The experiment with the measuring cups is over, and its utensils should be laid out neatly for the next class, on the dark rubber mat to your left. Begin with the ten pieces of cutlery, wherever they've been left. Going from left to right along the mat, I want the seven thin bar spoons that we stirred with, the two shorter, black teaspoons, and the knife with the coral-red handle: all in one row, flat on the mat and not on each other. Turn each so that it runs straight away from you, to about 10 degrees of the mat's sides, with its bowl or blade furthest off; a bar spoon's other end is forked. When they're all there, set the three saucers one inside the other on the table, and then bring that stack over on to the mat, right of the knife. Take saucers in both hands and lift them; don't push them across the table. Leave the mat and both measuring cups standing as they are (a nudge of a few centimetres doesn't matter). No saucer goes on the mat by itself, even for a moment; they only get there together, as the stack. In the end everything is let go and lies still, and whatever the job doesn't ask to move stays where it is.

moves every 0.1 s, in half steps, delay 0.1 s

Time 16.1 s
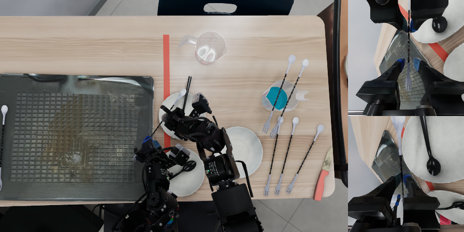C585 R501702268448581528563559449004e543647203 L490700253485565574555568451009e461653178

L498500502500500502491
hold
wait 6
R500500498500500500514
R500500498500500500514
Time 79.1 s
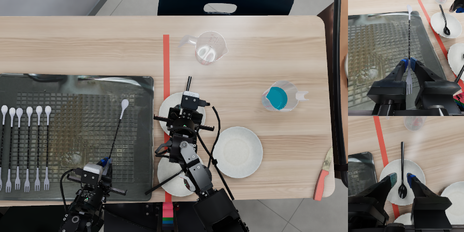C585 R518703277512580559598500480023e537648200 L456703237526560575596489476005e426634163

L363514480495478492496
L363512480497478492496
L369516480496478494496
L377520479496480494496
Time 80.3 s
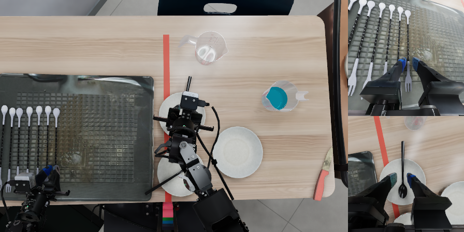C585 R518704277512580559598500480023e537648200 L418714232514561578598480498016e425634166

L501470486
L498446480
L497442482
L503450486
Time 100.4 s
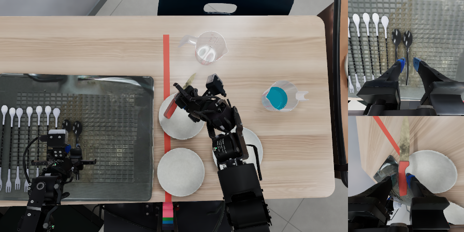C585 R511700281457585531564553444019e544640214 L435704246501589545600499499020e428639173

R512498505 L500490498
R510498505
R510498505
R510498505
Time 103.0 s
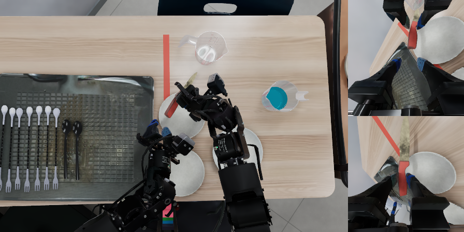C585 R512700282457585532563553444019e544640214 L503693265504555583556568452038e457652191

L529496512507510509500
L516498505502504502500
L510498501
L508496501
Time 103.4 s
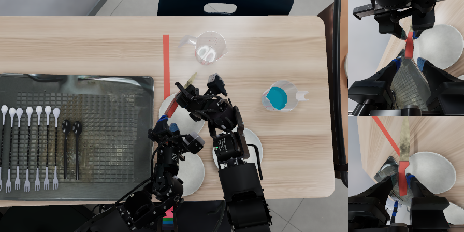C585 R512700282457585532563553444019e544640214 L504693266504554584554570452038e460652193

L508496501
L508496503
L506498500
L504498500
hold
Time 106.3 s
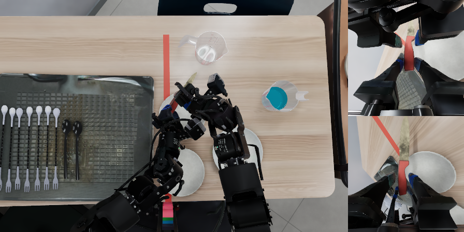C585 R512700282457585532563553444031e545640214 L506698274507559581549568446024e464649201

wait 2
R514488503
R526476504
R567480485502500498500 L489502491500496496490
R599490465504498496500 L475504482501492490490
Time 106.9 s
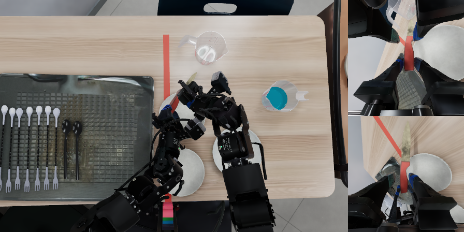C585 R517695283456584533564555446031e549641211 L506698274507558581550568447024e462650199

R615514434504498494500 L445510460502482480490
R610522420506498494500 L420510444502476470490
R572518393506494496494 L405514431503472466490
R544512375506492496494e532522368 L401512428505468462490
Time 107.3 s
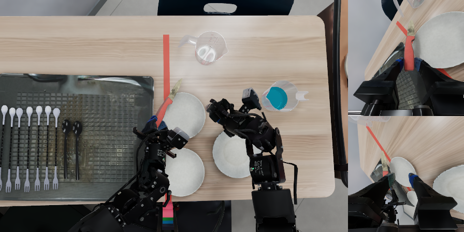C585 R539698267460584536567554448030e561645195 L492701263505556583570557457024e453651188

R500508364506488496494e508516362 L399512426503468462490
R480506364506492496500 L397512426503468464490
R470516365506492494500 L395508428505468464490e476474396
R476526366505496492500 L395510428505468464490e488470397
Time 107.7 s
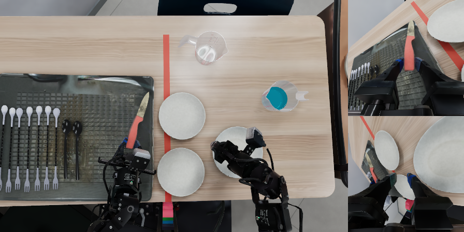C585 R537701241460584538572554456024e564645169 L472703248502553585591535476024e442647170

R480536370503500492500 L391514424503464464490
R481540376503502490500 L393512426503466464490
R489532409501502492500 L401516430502470468490
R491522437 L406520437502474472490
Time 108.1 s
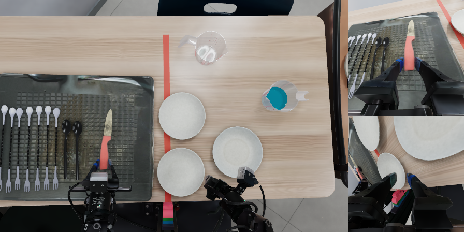C585 R535708217467586540575550456024e562639151 L452706234496551586600507500024e440642156

R496508476 L439534459501484484490
R497504488 L467542481500492496490
R496502496 L492532497
R496502496 L500522502
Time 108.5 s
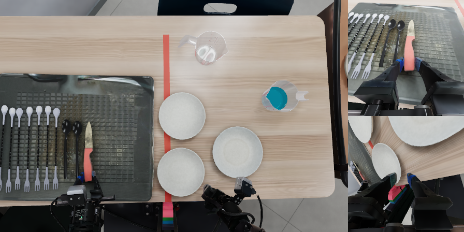C585 R535708216467585541575550457024e561637148 L443714227493553585600501508024e440640154

R496502496 L502510502502500500514
R498502496 L504506500500502500508
R498502496 L506498500500502498506
L506492500
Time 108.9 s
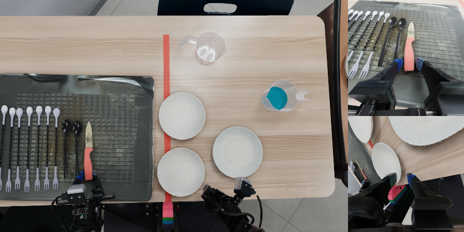C585 R534708215467585541575550457024e561637148 L443715228493552585600500508032e441641154

L505468490
L503444480
L500442480
L501448486
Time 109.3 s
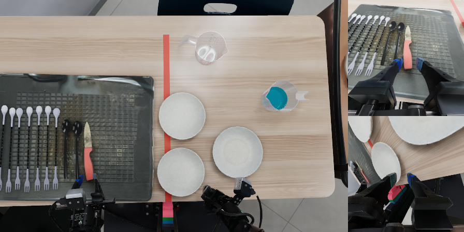C585 R534708215467585541575550457024e561637147 L445706225494552585600499507032e439637150

L501472492
L498490498e505494490
L496498502
hold
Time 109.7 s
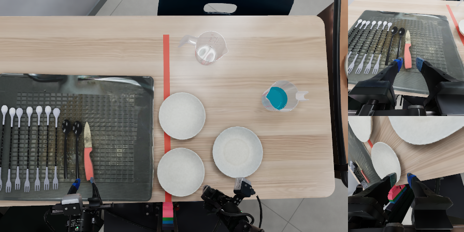C585 R534708215467585541575550457024e561637147 L444703224494552585600500508032e437634147

hold
hold
L514500503496506498500
L524502506490510493500
L551504516479522486500
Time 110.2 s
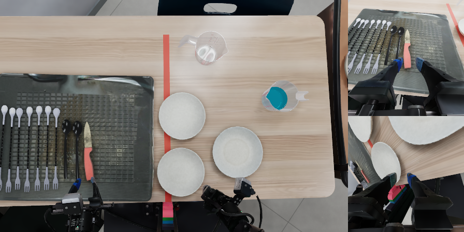C585 R534708215467585541575550457024e561637147 L446703224497555584600498505032e436634149

L573508522469532480500
L588502533468540474495
L592504533466542471495
L594504533464542473494
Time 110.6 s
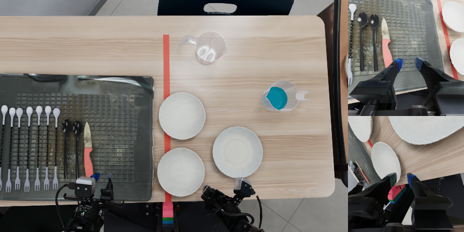C585 R534708215467585541575550457024e561637147 L463706228528572563596478483028e432636157

L592506531464542473500
L592506533464542473494
L586510531462542475500
L586508531464540473500
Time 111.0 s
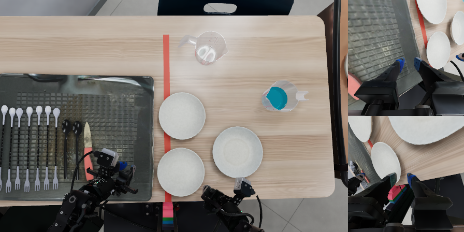C585 R534708215467585541575550457024e561637147 L484707234561576523578449464021e435644176

L576510528466536477500
L553510520475524486500
L533506515485514491500
L514506503492506495500
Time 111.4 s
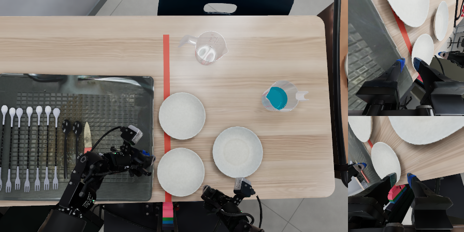C585 R534708215467585541575550457024e561637147 L494708237570571502566435462021e442648189

L504504498
hold
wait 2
R494506504 L508506497
R487514507 L515512493
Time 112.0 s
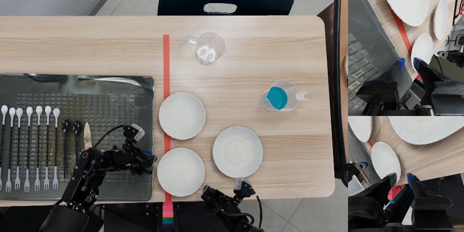C585 R534710215467585540575550456024e560638148 L495709237571571501566435463021e444648191

R479520512 L521518488
R478522520 L523522484
R481522517 L523520484
R485518515 L519518483
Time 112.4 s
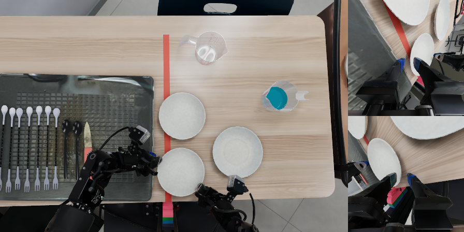C585 R530714216467585540575550456024e558640150 L499712235571570501566435462021e446649191

R491508511502500498476 L509512493500500502479
R495500510502500498476 L502506494500500502479
R500498506502500500489 L500502498500500500491
R504500502500502498493 L498504498500500502495
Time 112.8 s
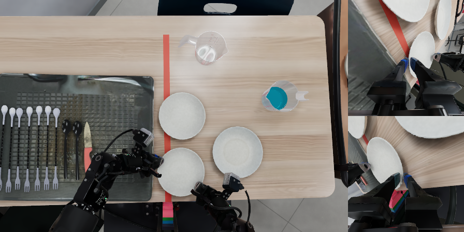C585 R528715217466585541575550457008e557642151 L501713234571570501565435462005e447649191

R504502502500502498493 L498504498500500502495
R504500504500500498493 L500502498500500500495
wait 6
L498502498
hold
hold
hold
R500482500 L498484498
R500466500 L500466498
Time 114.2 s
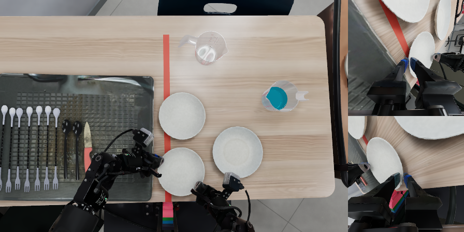C585 R529714217468586540576549456008e558641151 L501713234570571502566435463005e447649190

R521450514502496502493 L524448506500498500495
R548444526502490504493 L547442514502492498495
R583462540504482502493 L574460524504484496495
R601484550504478500493 L592480527502480496495
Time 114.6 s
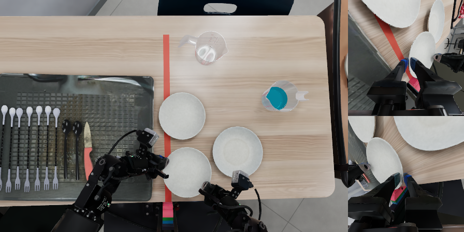C585 R537706221464586537578549461008e564639154 L508705236570572506569436468005e449650188

R610494554504476500493 L600490526500478498495
R609496550502476502493 L603492524500478498495
R608494552502478502493 L605490524502480496495
R608494552502478500493 L605490524502480496495
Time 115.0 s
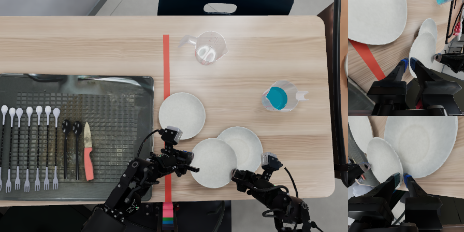C585 R559706231458586530584549476007e574638166 L528705240567572519574436480005e463652190

R587502545502482502493e510506575 L587498521500484496495
R568512533502488502493e497510570 L569508513500488498495
R533518519 L536514507e518490529
R509516509 L512512503e496494528
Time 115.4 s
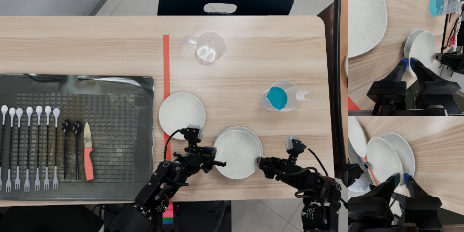C585 R574708237456586526586549485008e577639178 L542707243565571526575435488005e473651192

R494508506502502502514 L500504502500504498514
R496500506502500502509 L502496504500502498509
R496496504502500502506 L504492506500500498505
R494496502 L501492508
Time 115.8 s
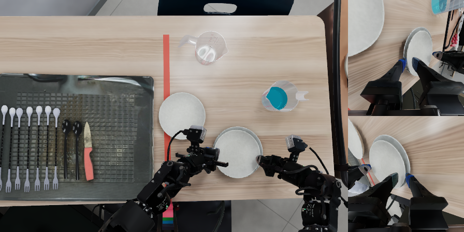C585 R574709238457586527586548484017e577639180 L542709242565571525575436487014e473651195

R494498498 L501492508
R494498500 L501492508
R496496498 L497492508
R500494498 L496492506
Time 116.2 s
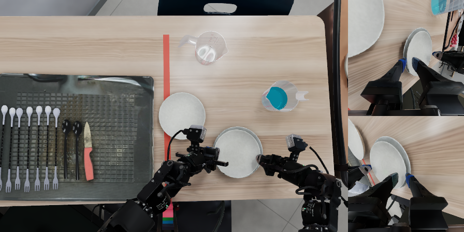C585 R574709238456586527586549484017e577639180 L542708242566571525575435487014e472651195

R508490495 L490490505
R512486495 L486486505
R525478494 L477480506e463502507
R529472494 L469480506e457502509
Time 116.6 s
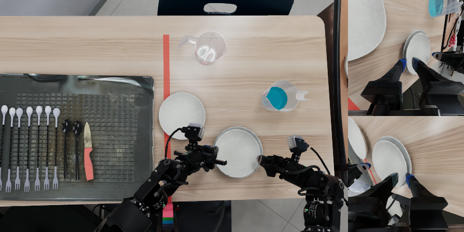C585 R575707238455585527585550484017e577638180 L540705243567571524574434488014e469651195

R490480525504496498500 L440486526502498504500
R445492558508494499500 L418486546502492502500
R408496581512492501500e457534539 L395492566504486506500
R395498586512492501500e450534546 L388496574502486506500
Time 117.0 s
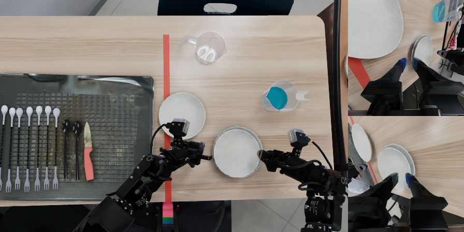C585 R566705248456585529587549489017e574640185 L522704251563573528577437491014e458650198

R391498588514494503500 L390498576502486506505
R393500588512492501500 L386504576504484506505
R400512581510492501500 L393518566502486506500
R408522575510494501500 L399526563500486506500
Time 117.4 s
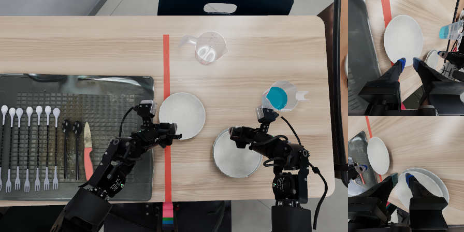C585 R545706266454582535587550498017e564644196 L502705265558574534580440496018e452647202

R436522549 L428522545500490504500
R456516531502498500500 L450518530500492504500
R483510513 L477508514
R496504504 L491500509
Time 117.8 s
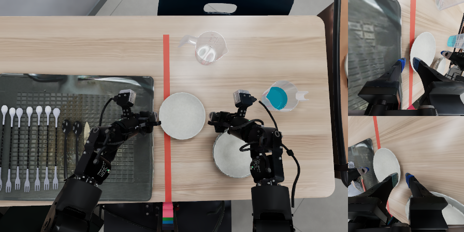C585 R538709271454581536587550499017e558644203 L493709269554577535582443500018e451645206

L498498504
L498496504
R496498500 L500496504
R496500500 L500496504
L500498504
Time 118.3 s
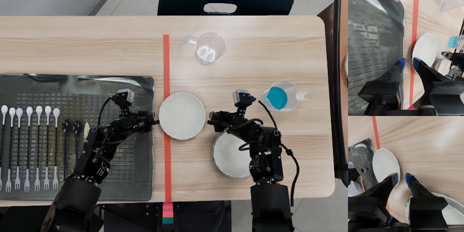C585 R538709271454581536587550499017e558644203 L493709270554576535582442500018e451645206

hold
hold
hold
R492506499 L508504499
R486514499 L516510495
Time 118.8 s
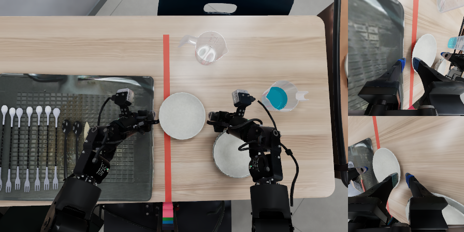C585 R538709271454581536587550499017e557644203 L493709270554576536582442500018e452645206

R476522496 L527520494
R474524498 L531526492
R476522498 L527524492
R482518497 L522520496
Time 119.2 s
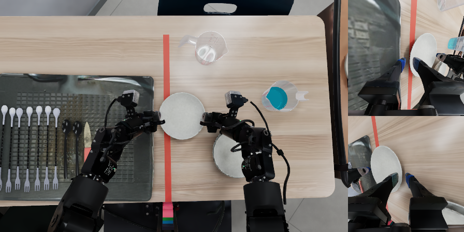C585 R533714271454581536587550500017e555644205 L498712270555575537581441501018e455645207

R492510497500500500483 L512512499500502502482
R496504500500500500483 L504506496498502502482
R502502500498500498491 L500504496500502502493
R502502500498500498492 L502502498500502502494
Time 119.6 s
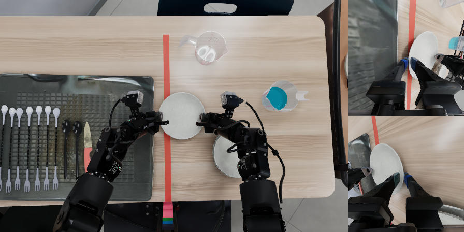C585 R531715271453581536586550500009e553644205 L499713270555575537581441501006e457645208

R502502500498500500492 L502502496500502502494
L502502496
L500504496
L500504496
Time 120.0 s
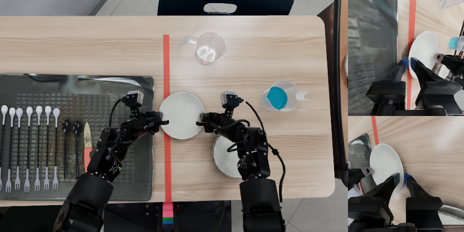C585 R531715271453581536586550500009e553644206 L499713270555575537581441500006e457645208

hold
hold
hold
R502482498 L498484500
R502466498 L500466500
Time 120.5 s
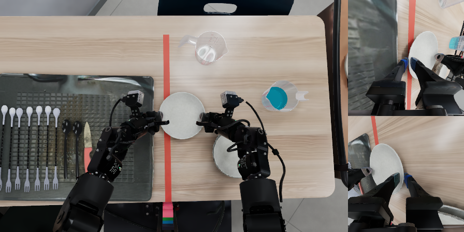C585 R531713270454582534587549499009e555645204 L499712269553577536582443501007e456645207

R504442498 L510440499
R513428493504500502491 L518426495502502496494
R544446471506504502491 L550444478502506494494
R572472451506508502491 L577470460502510494494
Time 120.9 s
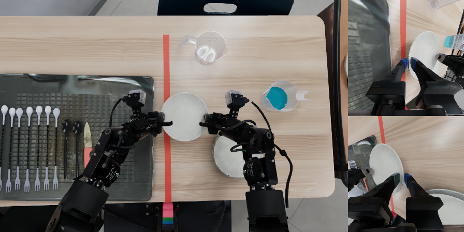C585 R535703269454581536586550498009e559646197 L503702268554576536582443499007e454647204

R591494433500510500492 L592492445498510496494
R593498433500510498492 L596496445500510496494
R593496435502510498492 L596494447502510496494
R593496435502510500492 L594494447500512498494
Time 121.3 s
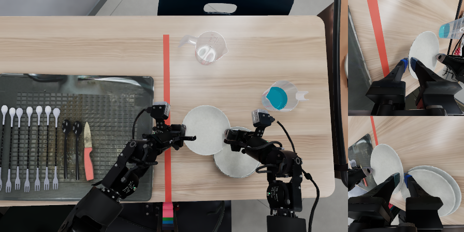C585 R553703255456581539586550491009e568645183 L521702257556577531582443493007e460649201

R593496435502510500492 L594494447500512498494
R593496437502510498492 L594496447500510496494
R576506446500506498492 L578506456498508496494
R557516458500504498492 L561514464498506496494
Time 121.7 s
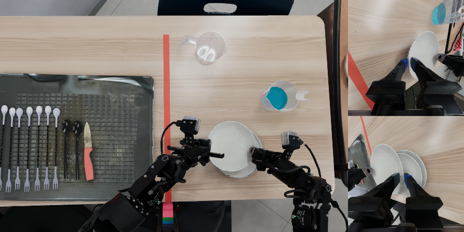C585 R570703243459581543585550486009e574641174 L539702247558576528581443487007e468650199

R530516478 L532516480
R511516489 L513514491
R504506500502500500514 L504508500500500498514e497496512
R502502500500500500509 L504500500498500498509e495496514
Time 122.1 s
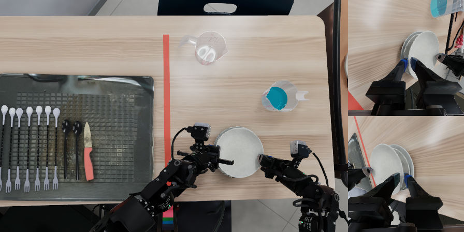C585 R574706239461582542586549485011e575640172 L543706243559576526581442486009e472649198

R500496504502500500506 L500498504500500500505
R500494506 L498498506
R498494506 L500498504
R498494504 L500498504
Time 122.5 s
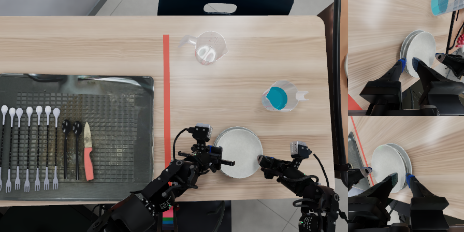C585 R575707239461582542586549484018e575640172 L543706243559577525581443486015e472649199

R502494502 L498494504
R504492502 L494492504
R508488501 L490488503
R514484499 L488486501
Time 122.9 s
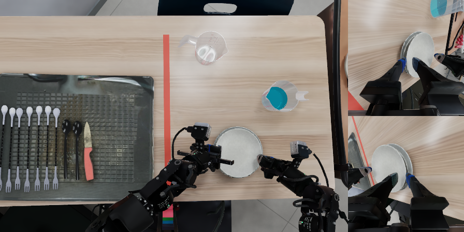C585 R574706239460581543585550484018e575640172 L542704244559576526580442485015e470649200

R522478498 L480482502
R523478494 L472478504e461498509
R525490494512508501513 L473502506507490484530e463506485
R525500494526516502513 L481528507518484469530
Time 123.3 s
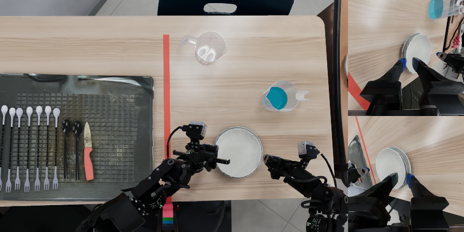C585 R580701241462577551585551486026e575639170 L539700247566568533575436484034e465650198

R513520491532522504522 L487544491508484475517
R501538488534524507515 L484544493503486484500
R497534488524518506508 L494520502503492492500
R499524488512512503500 L496510500
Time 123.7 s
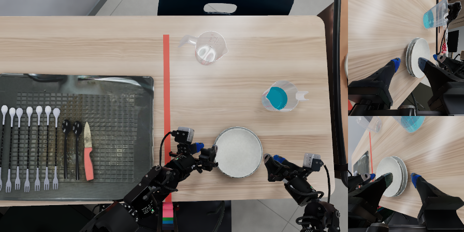C585 R580705240467564569581556486044e572641167 L536707246569560540569429486044e464651194

R502508496506506500500
R500504496
hold
hold
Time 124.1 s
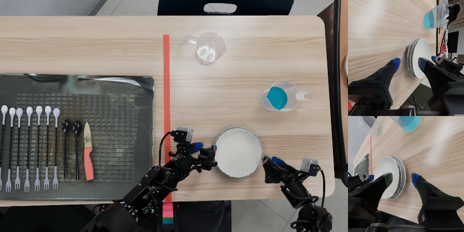C585 R581706240469562572581557486044e570642167 L537707246569560540569429487044e464651194

R500502496
R500502496
R500502496
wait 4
R492508501 L508504497
R486514503 L515508493
R478518504 L525514490
R471520508 L529520488
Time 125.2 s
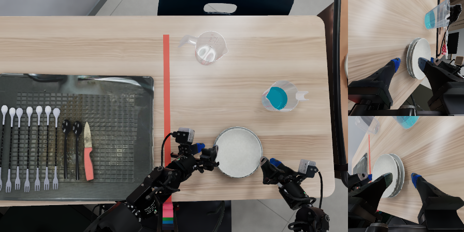C585 R579709239470563572581556485044e569643167 L539708245569560541569429488044e467651194

R473518508e501502508 L527518490
R479516508e507498509 L521516494
R492508505500498500460 L510508501502500500460
R503498508500500498460 L504502500502502500460
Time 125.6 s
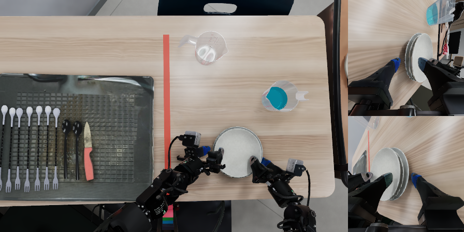C585 R573713239468562572580558485030e568643167 L543711243569560540569428489027e472651194

R506496506502500498470 L500500502502502500470
R506502502498500496472 L500498502502502500475
R504500502498498496472 L500498502502502502475
R504500502498498498472 L500498502502502502475
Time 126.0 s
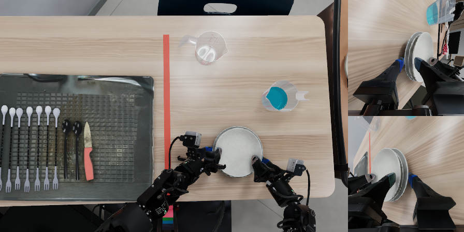C585 R574712240469561573580559485029e568643168 L543712243569560540569428489025e472651194

R506502500
R504500502
hold
hold
